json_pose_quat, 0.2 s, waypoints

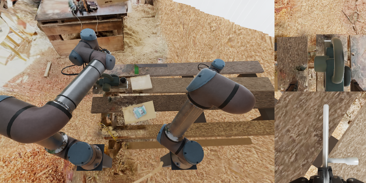R 508 -522 47, 0 1 -100, 83 56 0, 10. L 525 252 257, 0 0 -100, 100 0 0, 87. Camera -94 9 1066, 49 -1 -87, -1 -100 1
{"right": {"position": [0.508, -0.522, 0.047], "rotation": [0.003, -0.467, -0.884, -0.003], "gripper": 0.010}, "left": {"position": [0.525, 0.252, 0.257], "rotation": [0.001, -0.705, -0.709, 0.001], "gripper": 0.087}}

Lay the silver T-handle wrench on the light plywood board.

{"right": {"position": [0.509, -0.523, 0.067], "rotation": [0.001, -0.467, -0.884, -0.003], "gripper": 0.000}, "left": {"gripper": 0.088}}
